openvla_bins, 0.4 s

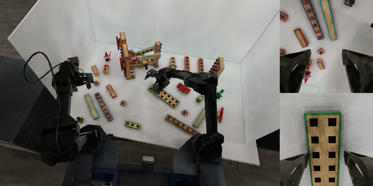R 137 -15 1128, -2 50 87, 67 -64 38, 67. L -296 -23 860, -4 35 93, -98 19 -11, 55. Camera 996, 1 -50 -87

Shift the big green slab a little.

127 128 128 128 127 129 98 128 128 128 128 128 128 207
